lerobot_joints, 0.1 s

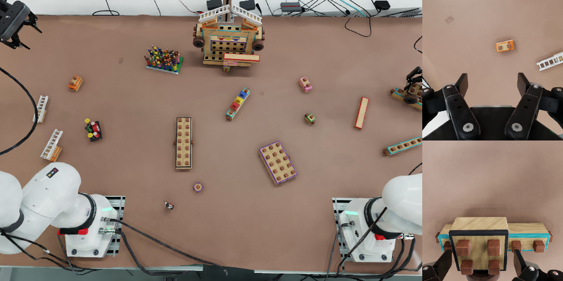R joints -25 41 -6 -89 5 110 -2, 516 -820 55, -30 19 -94, -53 -85 0, 83. L joints 57 7 -37 -110 -4 122 142, 582 707 308, 14 -8 -99, -85 50 -16, 70. Camera -49 58 1044, 33 1 -95, 1 -100 -1
{"right_j1.pos": -25.2, "right_j2.pos": 41.4, "right_j3.pos": -6.0, "right_j4.pos": -89.3, "right_j5.pos": 5.4, "right_j6.pos": 110.2, "right_j7.pos": -1.6, "right_grip.pos": 94, "left_j1.pos": 56.9, "left_j2.pos": 7.1, "left_j3.pos": -37.4, "left_j4.pos": -110.1, "left_j5.pos": -3.7, "left_j6.pos": 121.6, "left_j7.pos": 141.8, "left_grip.pos": 79}

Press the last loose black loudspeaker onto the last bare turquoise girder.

{"right_j1.pos": -25.3, "right_j2.pos": 40.7, "right_j3.pos": -5.9, "right_j4.pos": -90.0, "right_j5.pos": 5.6, "right_j6.pos": 110.1, "right_j7.pos": -1.8, "right_grip.pos": 93, "left_j1.pos": 56.9, "left_j2.pos": 7.1, "left_j3.pos": -37.4, "left_j4.pos": -110.1, "left_j5.pos": -3.7, "left_j6.pos": 121.6, "left_j7.pos": 141.8, "left_grip.pos": 79}
